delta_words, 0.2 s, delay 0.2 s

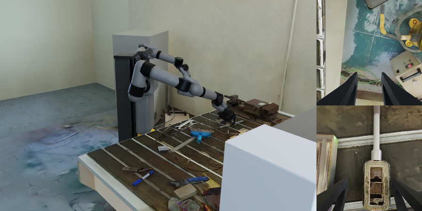R 488 795 1861, 49 82 31, 53 0 -85, 59. L 209 681 2129, 0 100 -1, -78 1 62, 31. Base. Camera 822, 0 34 94, 100 0 0

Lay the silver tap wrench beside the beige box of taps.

R left 22 up 57 near 15 tipaway 0 open 1 L right 0 open 1 B500500500
